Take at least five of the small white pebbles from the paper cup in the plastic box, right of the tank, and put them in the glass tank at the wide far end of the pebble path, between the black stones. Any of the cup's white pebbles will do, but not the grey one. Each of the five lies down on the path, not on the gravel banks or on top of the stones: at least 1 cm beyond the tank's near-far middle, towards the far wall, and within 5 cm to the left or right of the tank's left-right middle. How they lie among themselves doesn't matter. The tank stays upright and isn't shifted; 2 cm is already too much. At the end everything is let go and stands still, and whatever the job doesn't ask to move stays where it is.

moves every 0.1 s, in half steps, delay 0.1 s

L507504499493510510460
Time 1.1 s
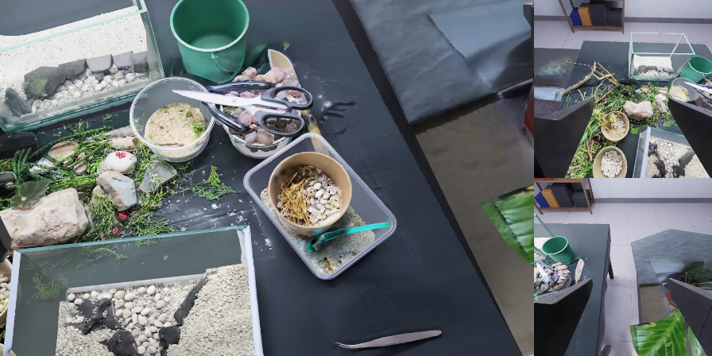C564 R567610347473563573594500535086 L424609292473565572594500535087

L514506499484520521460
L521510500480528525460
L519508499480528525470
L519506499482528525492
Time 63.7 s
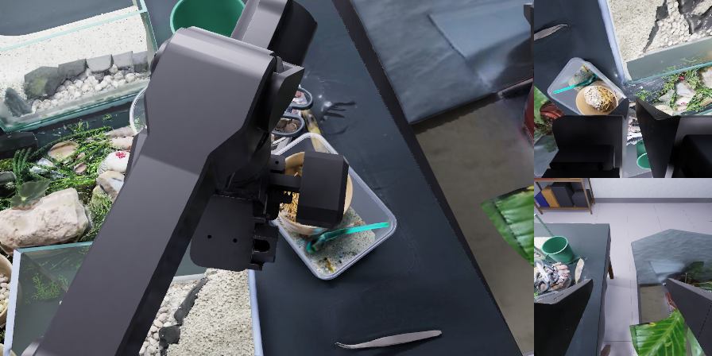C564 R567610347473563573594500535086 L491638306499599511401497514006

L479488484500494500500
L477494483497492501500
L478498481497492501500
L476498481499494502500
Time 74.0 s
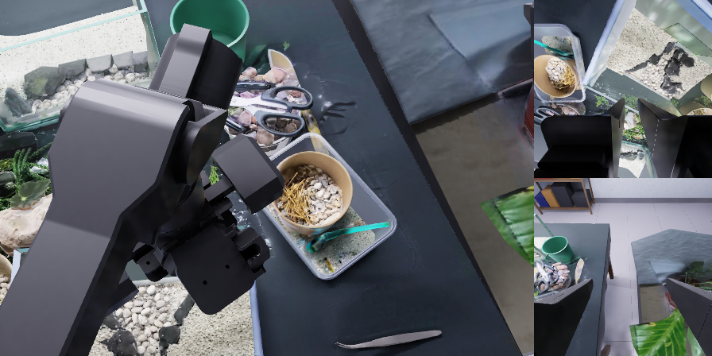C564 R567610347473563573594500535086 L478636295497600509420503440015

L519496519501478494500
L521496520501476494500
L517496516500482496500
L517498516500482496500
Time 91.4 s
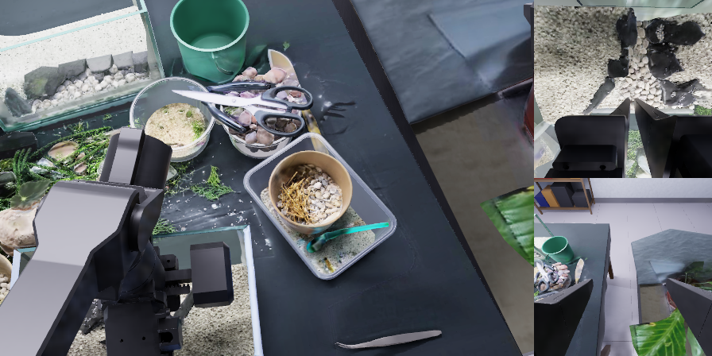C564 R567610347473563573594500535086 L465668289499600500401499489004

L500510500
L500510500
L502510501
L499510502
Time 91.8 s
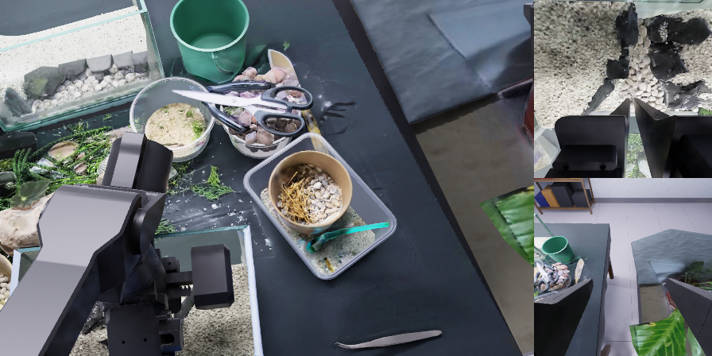C564 R567610347473563573594500535086 L465670289499600500401499489004

L499510502
L500510500
L500508500
L500508500
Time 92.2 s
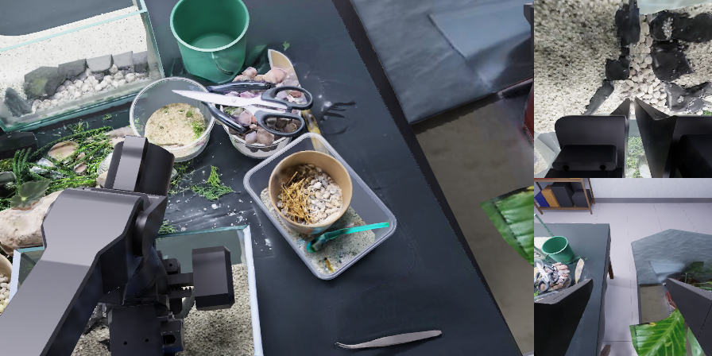C564 R567610347473563573594500535086 L465672289499600500401499489004

L500510500
L500508500
L500504500498500499514
L500502500498502499511
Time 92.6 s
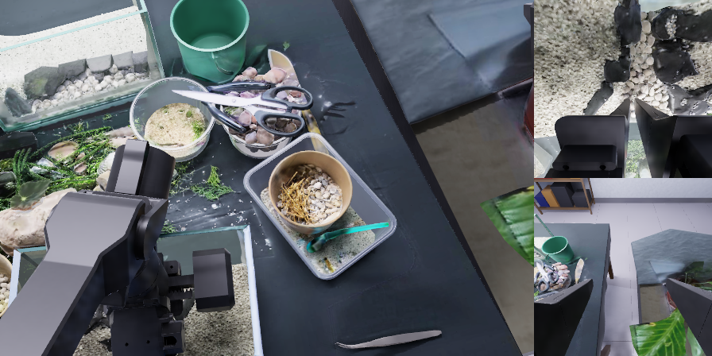C564 R567610347473563573594500535086 L465673289499600500401499489008

hold
hold
hold
hold
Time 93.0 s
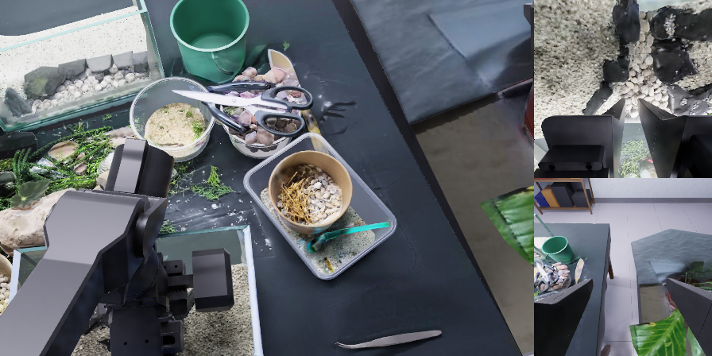C564 R567610347473563573594500535086 L465673289499600500401499490015

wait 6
L501488498500500500505
L501478498500500500505
L500470500
L501470498
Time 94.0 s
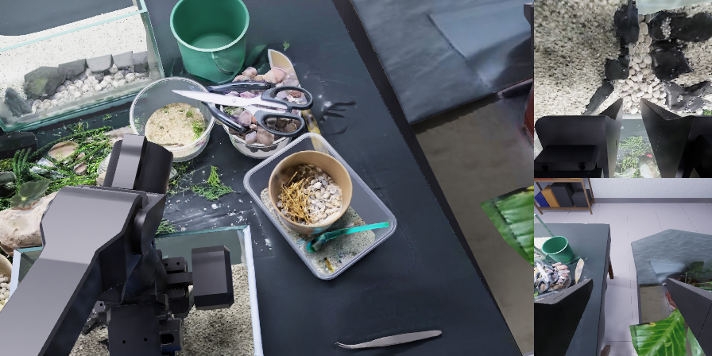C564 R567610347473563573594500535086 L465671289499600500401499490020

L500468500
L501470498
L499470497
L501470494
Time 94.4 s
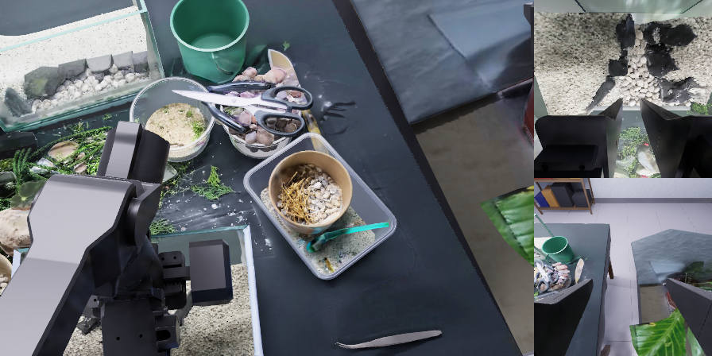C564 R567610347473563573594500535086 L465665289499600500401499490020

L501470494
L500470496
L500474496
L502472496500496500500
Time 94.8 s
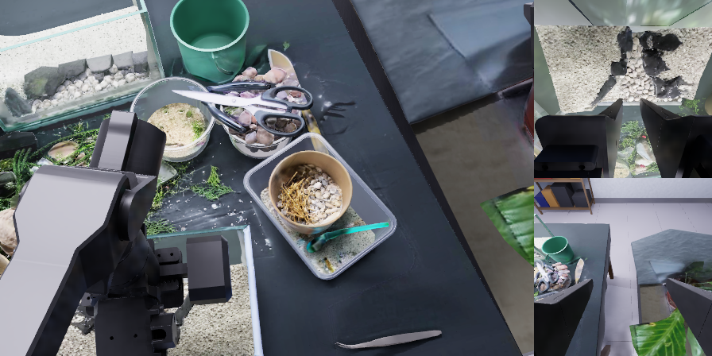C564 R567610347473563573594500535086 L465659288499600500401499490020

L504472500502494501500
L506470501503492499500
L507470499501492498500
L504476500500494500500
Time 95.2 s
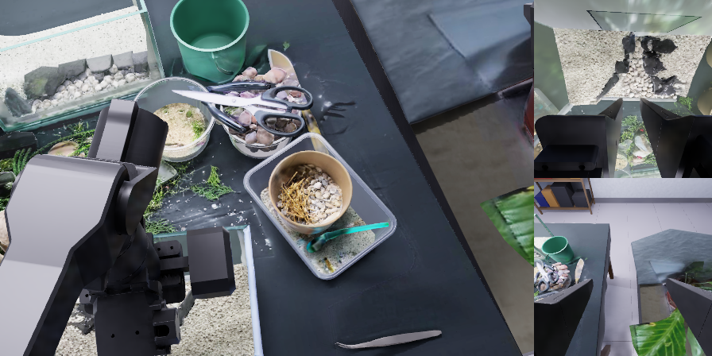C564 R567610347473563573594500535086 L466653288500600501401500486020

L508478502501492498500
L512478504501488498500
L515474506504484497500
L516474504503484499500
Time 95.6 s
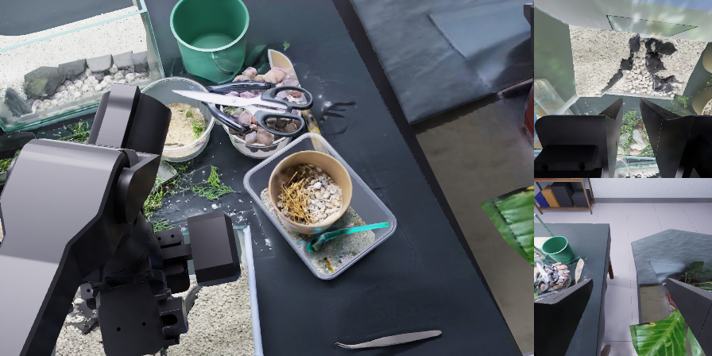C564 R567610347473563573594500535086 L468649288500600501402500479020

L515474506501484498500
L510480503501490498500
L512482507502488496500
L516482509502482496500
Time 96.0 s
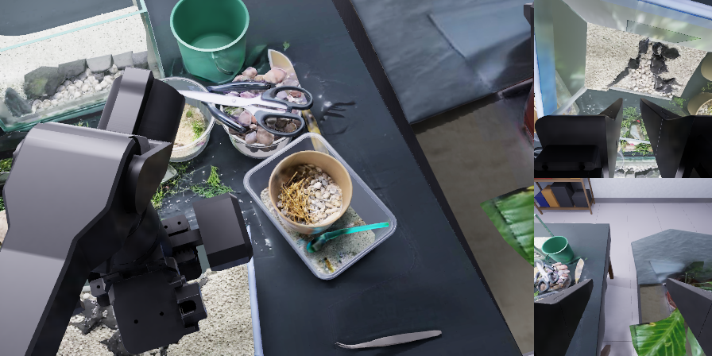C564 R567610347473563573594500535086 L470644289501600502405501470020

L519478510502480496500
L518478509504480497500
L511486506503488499500
L514488508501486498500
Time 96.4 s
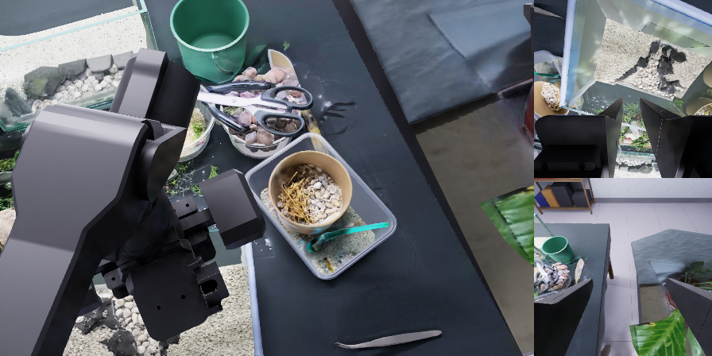C564 R567610347473563573594500535086 L474640291502600504409504458020

L517486514501482498500
L521484516502478496500
L516486513502480496500
L517490514502480496500
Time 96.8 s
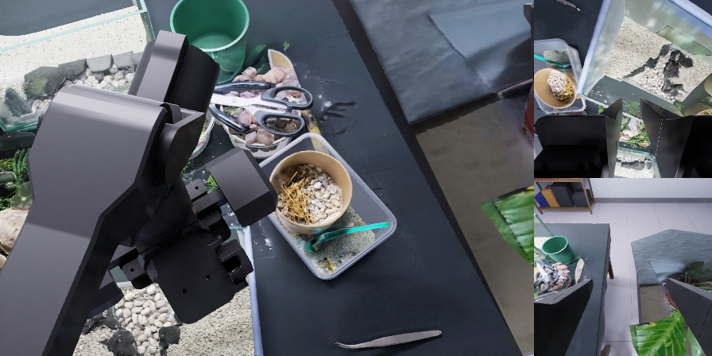C564 R567610347473563573594500535086 L477638293503600505415505447020

L520490518502478496500
L524490519502476496500
L519492515501482498500
L517496514501482498495
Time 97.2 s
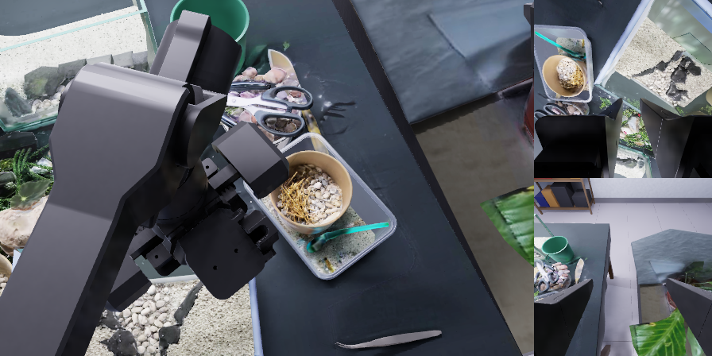C564 R567610347473563573594500535086 L481636296504600507424507435020

L520496518502478496495
L521496520502476496495
L517496516501482498500
L515500515501482498500
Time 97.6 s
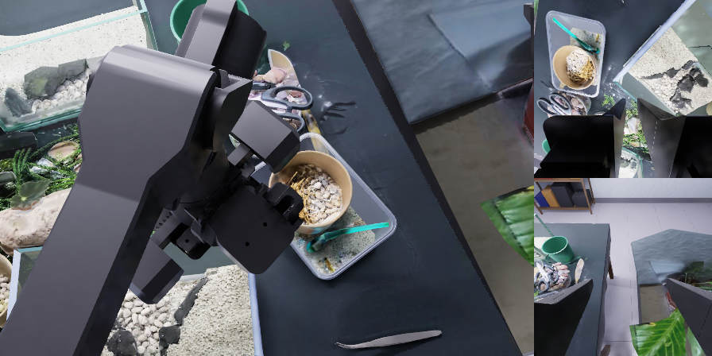C564 R567610347473563573594500535086 L485635300504600508434509425011

L518500517501478498500
L523502521500474496500
L517502516501482498500
L516504513501482498500
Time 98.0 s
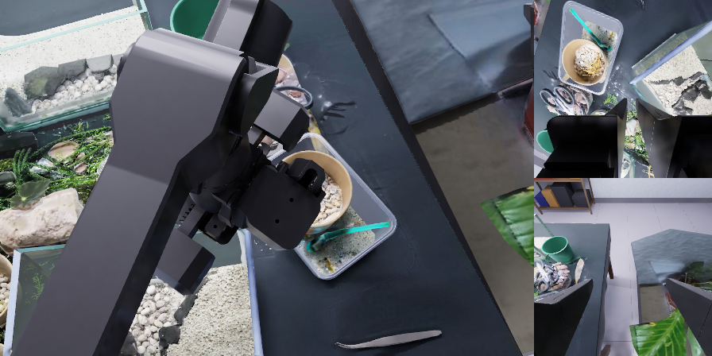C564 R567610347473563573594500535086 L489635303504599509446510416011

L518506517501480498500
L523508521500474496500
L517506514501482498500
L516506513501482498500
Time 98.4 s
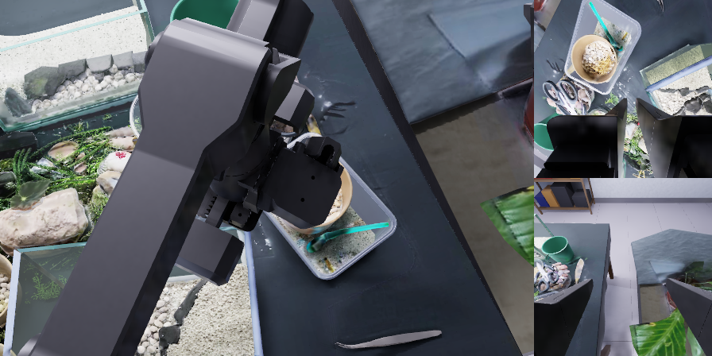C564 R567610347473563573594500535086 L493637306504599510459511410011

L517510514501480498500
L520514518500476496500
L517510514502482496500
L516510513501482498500
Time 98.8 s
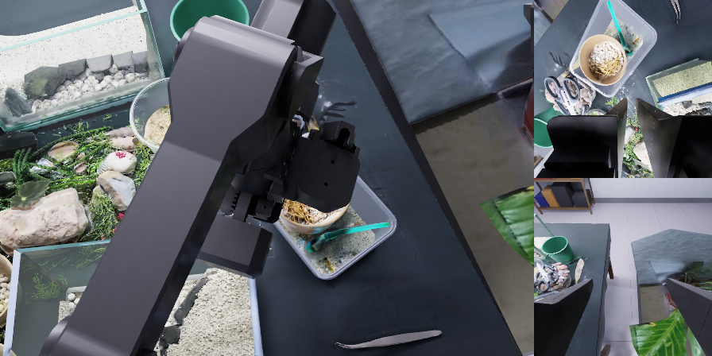C564 R567610347473563573594500535086 L496639309504599511472512405011

L517514514501480498500
L519516515501478498500
L517516514499480497500
L516516513502480496500
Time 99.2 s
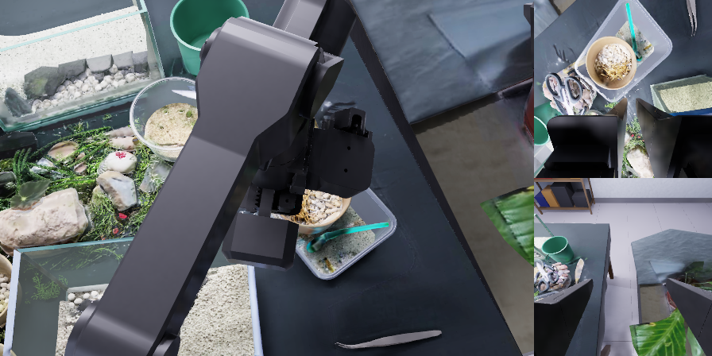C564 R567610347473563573594500535086 L499641311504599512483512402011

L518518512502480496500
L518522512501480498500
L518522512499482497500
L511514508501488498500
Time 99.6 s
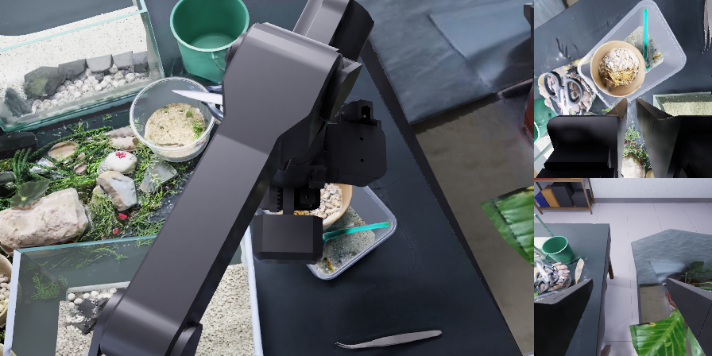C564 R567610347473563573594500535086 L503646314503599513499513401011

L510512507501488498500
L511516508501486498500
L513518509501486498500
L514518508501486498500
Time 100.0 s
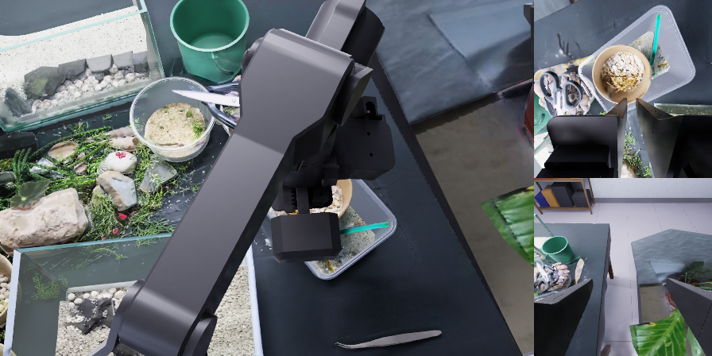C564 R567610347473563573594500535086 L506649315503599513508513401011

L511514506501488498500
L510512507501488498500
L507510504499492497500
L507510504499494497500
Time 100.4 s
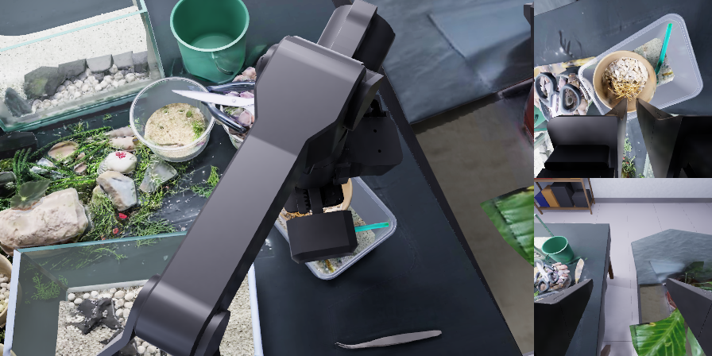C564 R567610347473563573594500535086 L508652316503599514515514402011

L507510504501494498500
L506510506500494500500
L506510506500494500500
L507506504501494498500
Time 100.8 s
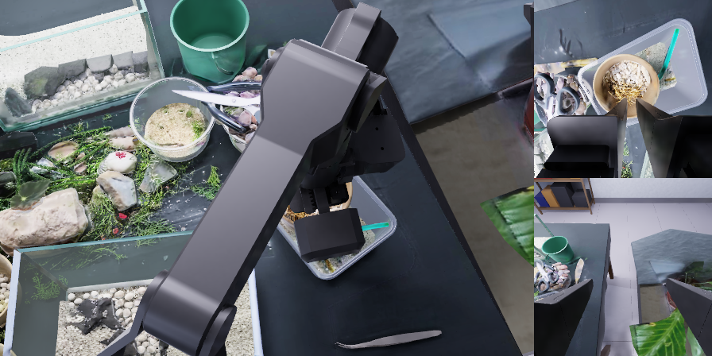C564 R567610347473563573594500535086 L509654317503599514520513403011

L505508503500494500500
L503510504500494500500
L505508503501494498500
L505508503
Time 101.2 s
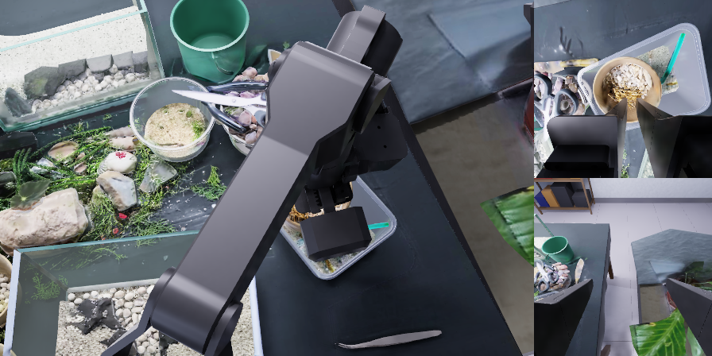C564 R567610347473563573594500535086 L510656318503599514524513404011

L505506503500494500500
L505506503
L504506505501494498500
L505506503501494498500
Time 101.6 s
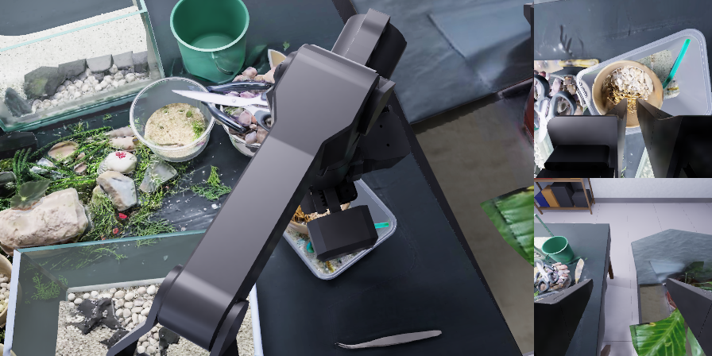C564 R567610347473563573594500535086 L511657318502599515528513405011

L505508503
L504504502
hold
hold
